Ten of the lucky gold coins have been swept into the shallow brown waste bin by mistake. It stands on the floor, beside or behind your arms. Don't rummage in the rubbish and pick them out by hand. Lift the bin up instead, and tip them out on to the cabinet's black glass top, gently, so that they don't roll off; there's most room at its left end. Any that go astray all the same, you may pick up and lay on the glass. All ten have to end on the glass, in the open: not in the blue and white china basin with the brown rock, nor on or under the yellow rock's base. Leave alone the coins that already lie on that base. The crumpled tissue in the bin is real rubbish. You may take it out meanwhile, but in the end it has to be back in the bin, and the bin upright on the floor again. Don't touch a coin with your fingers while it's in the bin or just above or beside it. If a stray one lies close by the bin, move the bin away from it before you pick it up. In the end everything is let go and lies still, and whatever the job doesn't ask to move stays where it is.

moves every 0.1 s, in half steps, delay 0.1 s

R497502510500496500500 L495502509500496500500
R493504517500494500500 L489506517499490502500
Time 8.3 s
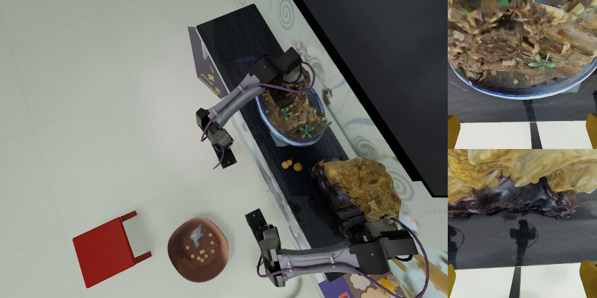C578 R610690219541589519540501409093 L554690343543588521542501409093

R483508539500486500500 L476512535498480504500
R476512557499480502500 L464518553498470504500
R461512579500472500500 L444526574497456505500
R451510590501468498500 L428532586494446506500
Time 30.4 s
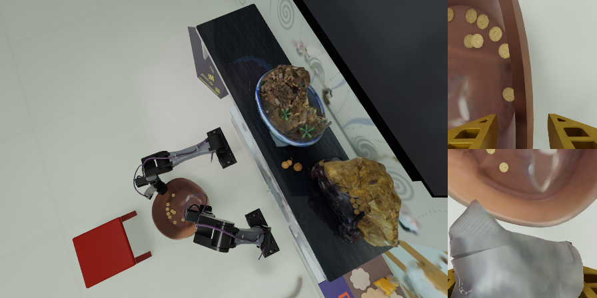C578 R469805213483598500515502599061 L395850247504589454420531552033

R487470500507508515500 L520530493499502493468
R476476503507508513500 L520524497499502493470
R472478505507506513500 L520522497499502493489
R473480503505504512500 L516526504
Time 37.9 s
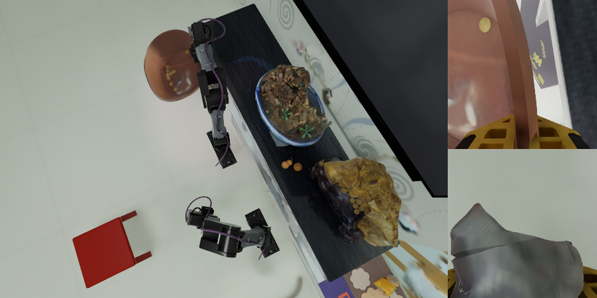C578 R469801213475597505519500598061 L471733419488585551596498527004

L709348500544572486497
L710350496546572482497
L708354502547570476497
L706354510547568469497
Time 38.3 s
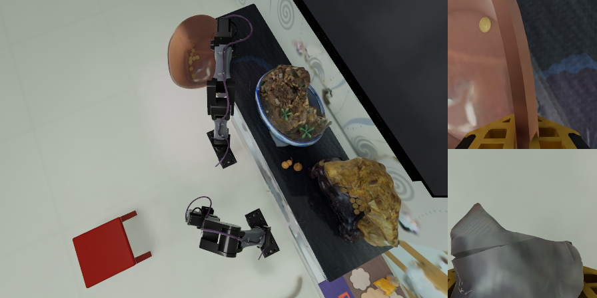C578 R469801213475597505519500598060 L502720416508581558600494494004

L705352530547564460497
L707340547551560453497
L711348572551558439497
L719372583547556430497
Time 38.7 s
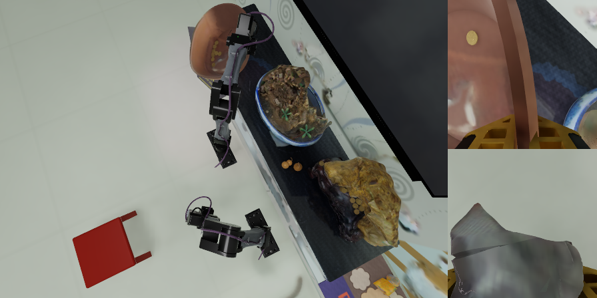C578 R469801213475597505519500598060 L527710415528575560594490469004

L703394583541550425497
L684400573537544420497
L657408554530542421497
L639418537523540424497
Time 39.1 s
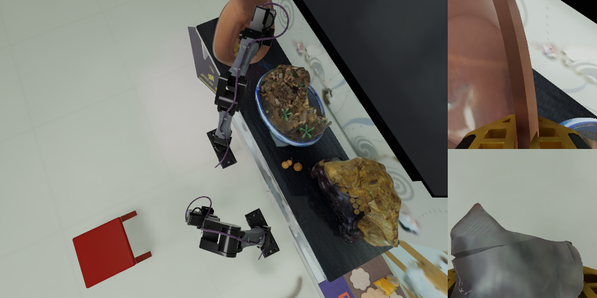C578 R469801213475597505519500598060 L549704426548560563586480454004

L617428520516538433497
L598438508511536442497
L583444498508534452497
L570448493507532458497
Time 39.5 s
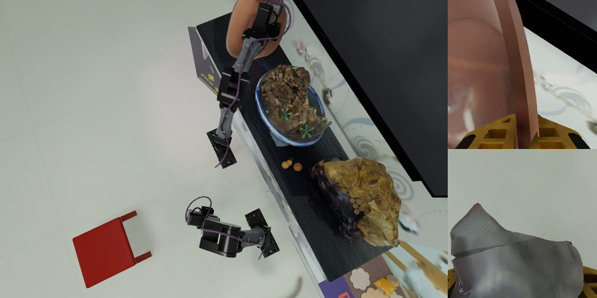C578 R469801213475597505519500598060 L557701431560547565580471448004

L563452489505530462497
L561454488506530464497
L560456487505528466497
L557458488506528469497
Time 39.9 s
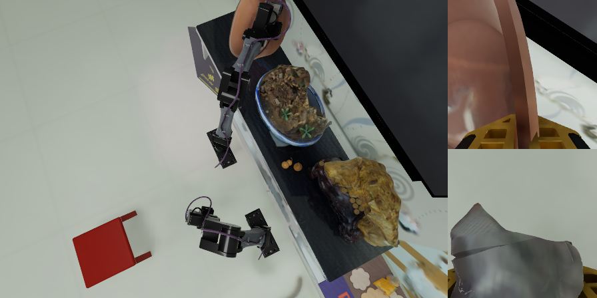C578 R469801213475597505519500598060 L559700432563544564578467447004

L553460486506528472497
L547462485504526475497
L541464484504524480497
L532468483506522485497
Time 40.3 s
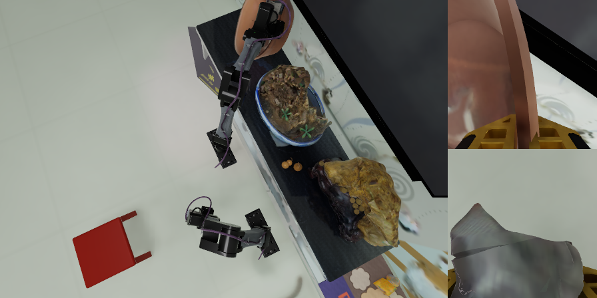C578 R469801213475597505519500598060 L562699432568540562574462444004

L523472483506518489497
L514476487507514492497
L507478492508508498497
L501480498509504500497
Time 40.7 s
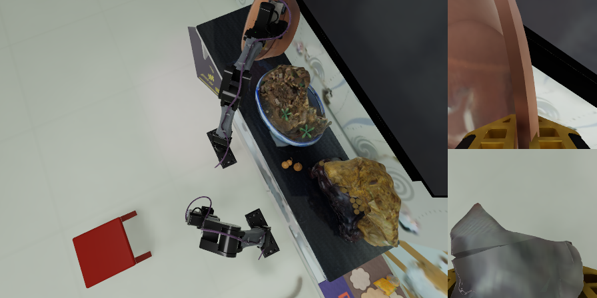C578 R469801213475597505519500598060 L566698430574536556567456440004

L496482503511500501497
L493482505510498503497
L492484507510498503497
L492484507510498503497
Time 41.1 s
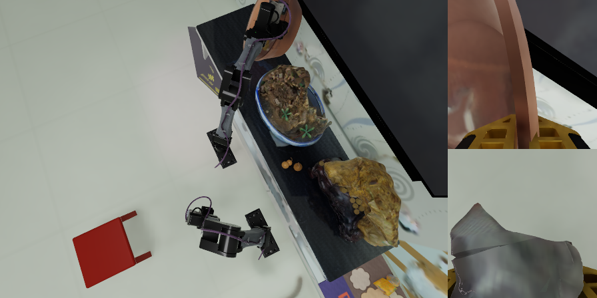C578 R469801213475597505519500598060 L567698429576536554565455439004

L493484505510498503497
L493484505508498502497
L493484505508498502497
L493484505506498501497
L493484505506496501497
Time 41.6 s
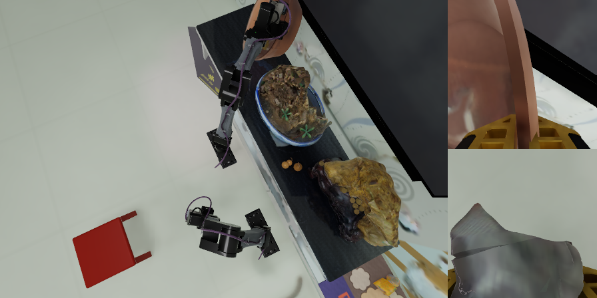C578 R469801213475597505519500598060 L567698429576536554565457438004

L495486504504496500497
L495486504
L496484503
L499486502
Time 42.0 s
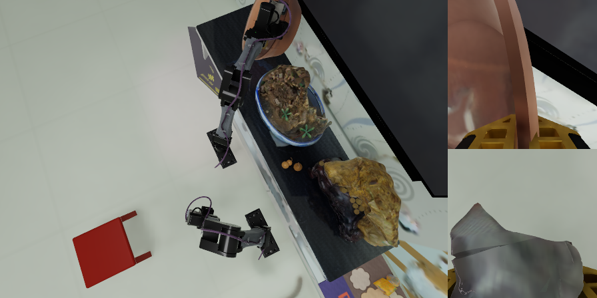C578 R469801213475597505519500598060 L566698430575536556566458438004

L500486500
L500486500
L501490498
L496490498502500496497
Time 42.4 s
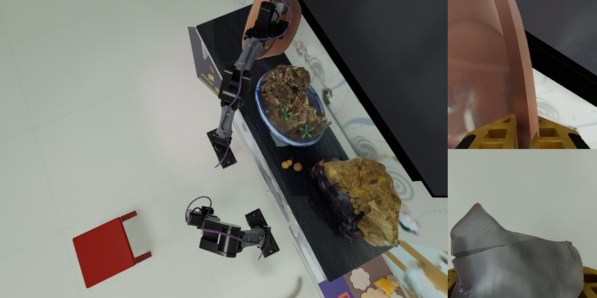C578 R469801213475597505519500598060 L566697430575536556566458438004

L494492499501500494497
L488490498502500488497
L484488496502500483497
L473486495504500477497
L466484488502502471497
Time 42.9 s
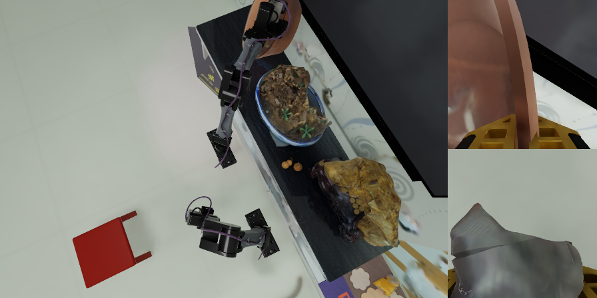C578 R469801213475597505519500598060 L565697431575533557566458438004

L466476484502504467497
L469468481505506466497
L477464480507506467497
L482464479506508469497
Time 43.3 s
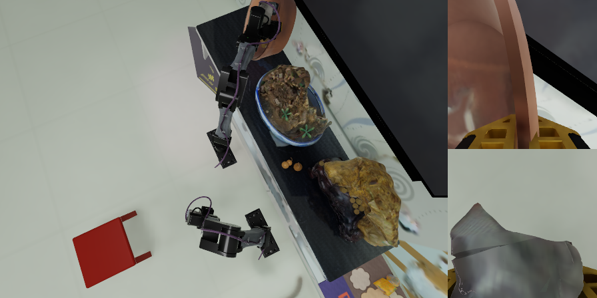C578 R469801213475597505519500598060 L559697431577525559562451439004

L486468479506508472497
L486472479504508475497
L486474479504506477497
L486476479503506479497
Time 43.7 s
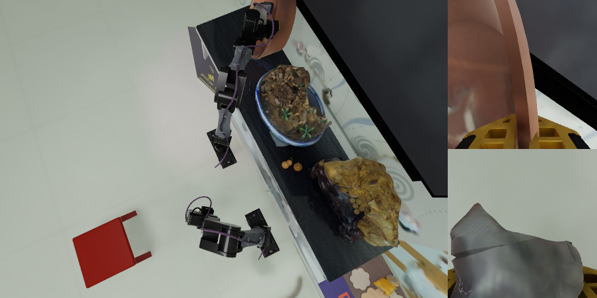C578 R469801213475597505519500598060 L556694431579514559556446437004

L489478478502506480497
L491480479502506480497
L494482481502506480497
L497482480502506480497
